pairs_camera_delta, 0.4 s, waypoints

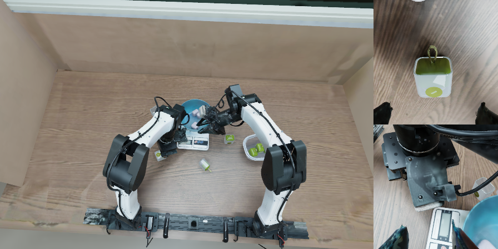R 54 15 818, -83 37 42, -12 -85 50, 33. L -105 107 898, -22 55 81, 38 81 -45, 69. Camera 928, 0 -46 -89

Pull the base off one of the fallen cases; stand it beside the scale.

R: position x=+0 y=+0 z=+0 grip=+1 | L: position x=-19 y=+32 z=+41 rotation rx=-1.3 ry=-4.0 rz=+1.2 grip=+1
